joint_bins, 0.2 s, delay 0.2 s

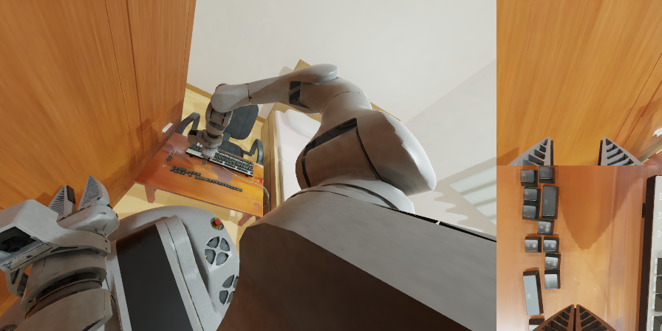R joints 58 -56 -137 -106 86 -56 -4, 459 -334 93, 11 -9 -99, 74 -65 15, 0. L joints 122 -3 40 -155 15 14 18, 341 67 286, 93 -2 -36, 10 -95 30, 35. Base. Head -43 54. Camera 43 -22 687, 37 -64 -67, -56 -73 39

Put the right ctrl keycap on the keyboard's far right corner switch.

120 131 128 133 128 134 127 0 128 128 128 128 128 128 128 76 128 128 128 128 128
